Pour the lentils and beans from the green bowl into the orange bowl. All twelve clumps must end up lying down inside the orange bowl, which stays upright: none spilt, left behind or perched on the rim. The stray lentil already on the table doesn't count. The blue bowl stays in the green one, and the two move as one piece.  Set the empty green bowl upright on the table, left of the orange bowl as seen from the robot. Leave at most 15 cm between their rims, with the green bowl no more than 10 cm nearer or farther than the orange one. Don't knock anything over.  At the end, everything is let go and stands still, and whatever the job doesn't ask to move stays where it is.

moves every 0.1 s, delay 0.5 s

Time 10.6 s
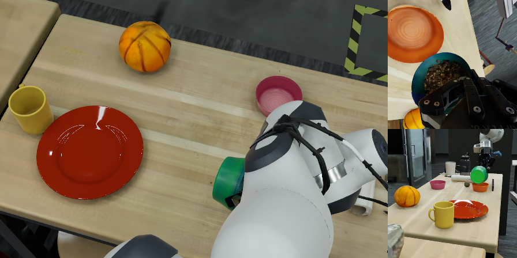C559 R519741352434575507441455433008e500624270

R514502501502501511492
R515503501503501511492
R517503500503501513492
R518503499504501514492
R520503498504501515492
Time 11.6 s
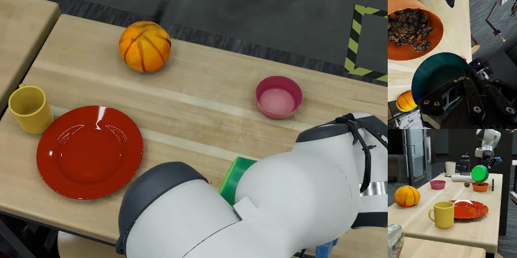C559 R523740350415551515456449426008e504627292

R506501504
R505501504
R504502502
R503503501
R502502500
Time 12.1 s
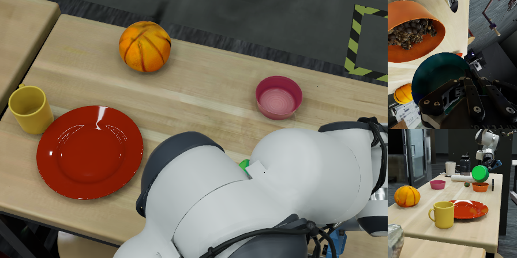C559 R527741349411543516461447425008e507631302

hold
hold
hold
hold
hold
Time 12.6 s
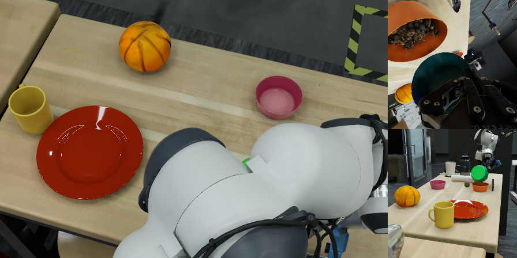C559 R528741350411542516461446425008e508632304

R493497502497500492492
R488494504493500483492
R478492506487500471492
R467486507485501462492
R457482507485502458492
R452479508489502456492
R451481507491502455492
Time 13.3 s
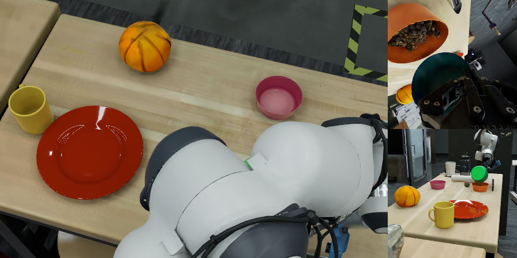C559 R528742350413547514459446427008e506631299

R454490503490503454492
R457502498489503454492
R461511497487502454492
R464518496486501454492
R466521498486501454492
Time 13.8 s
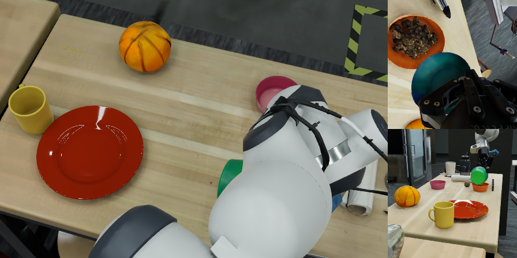C559 R517739353446584493436454438008e497624274

R467526499485500454492
R467530499483500455492
R469537500482500457492
R470543503482500458492
R477545507487500469492
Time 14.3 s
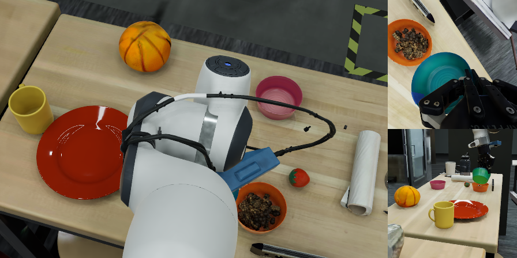C559 R501740352501597474418486444008e488624264

R484546508491500479492
R493537509495501488492
R499527507497501493492
R501519507499500495492
R501515506501499496492
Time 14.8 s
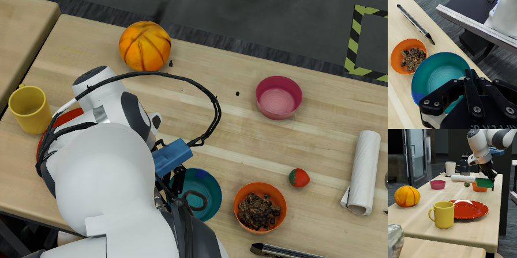C559 R488752348548576456420518443008e482625285

R502510505502499497492
R502507504502499498492
R501504504502498498492
R501503505503498498492
R501503504503498498492
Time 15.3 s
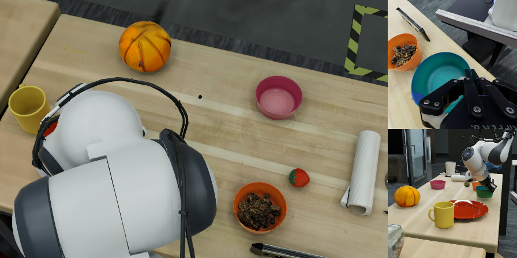C559 R486763349553569450420521443008e480630305

R501503504503498498492
R500503503
R499503502
R500503501
R501502500
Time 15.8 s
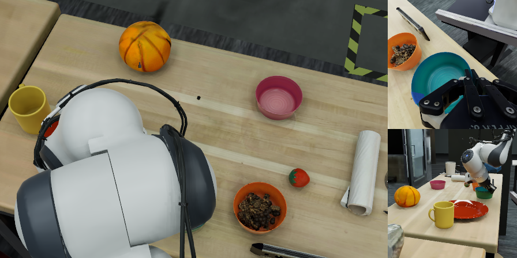C559 R486764350554568450421522443008e480630306

R501501499
R501501498
R501500498
hold
hold
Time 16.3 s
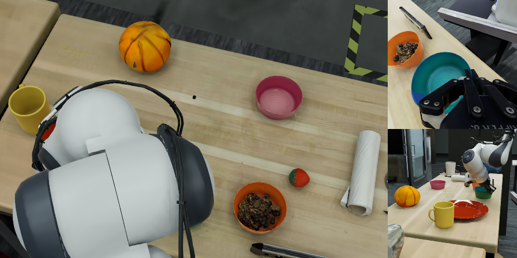C559 R486765351556568453422524442008e479631307

hold
hold
hold
R500498500500500500520
R500498500500500500520
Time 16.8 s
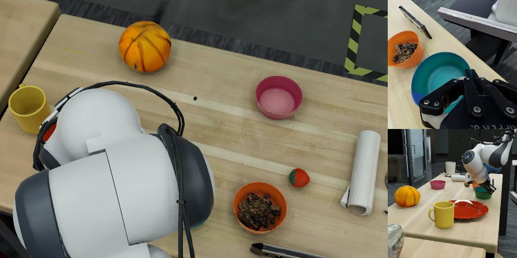C559 R486765351556568453422524443008e479631307

R498489499500500500520
R497481498500500500510
R495467496
R494456493
R492441490498501501540
R491431490497500502540
R492435491497500502540
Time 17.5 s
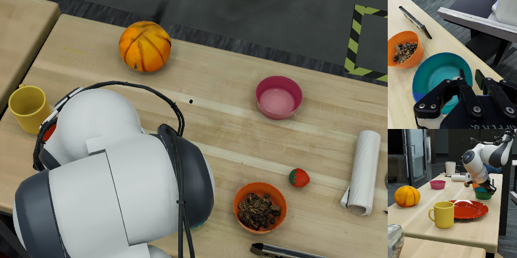C559 R486765351556569453422524443028e479630305

R493442493498500502540
R494462493497500502539
R494478493496500502529
R494490494496500502519
R494495494495501502509
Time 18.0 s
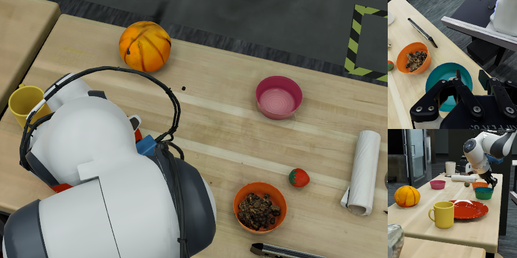C559 R485747350556569454422526443050e479626295

R495496494495501502500
R495496494495501501500
R496496497496500501500
R496497500
R498498501
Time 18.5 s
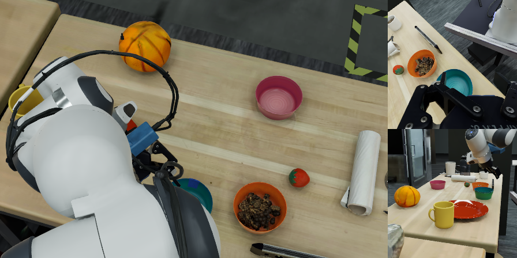C559 R485739350556570455422527443089e480624287

hold
R501501502
R501502501
R500502501
hold
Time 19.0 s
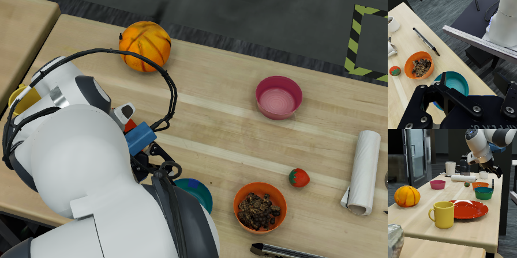C559 R483737348556568453422524442089e480624287

hold
hold
hold
hold
hold
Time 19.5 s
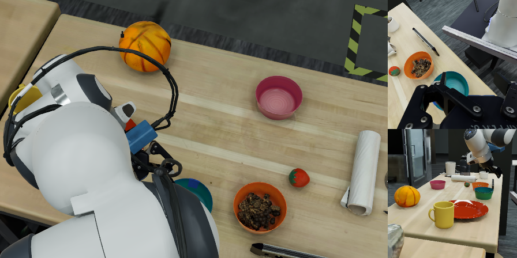C559 R484738349555568452422523442089e480624288

hold
hold
hold
hold
hold
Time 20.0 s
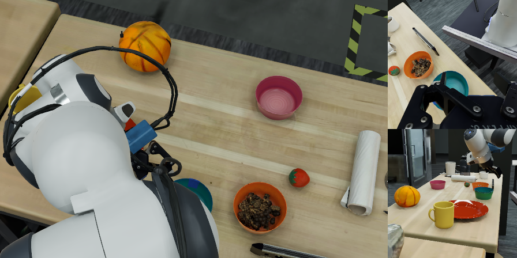C559 R484738349555568452422523442089e480625288

hold
hold
hold
hold
hold
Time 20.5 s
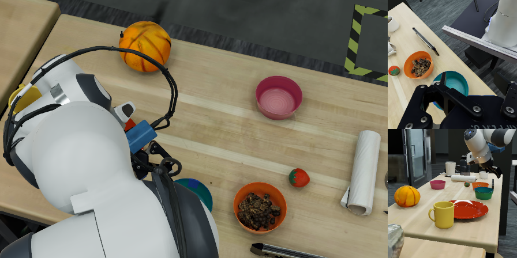C559 R484738349555568452422523442089e480625288

done
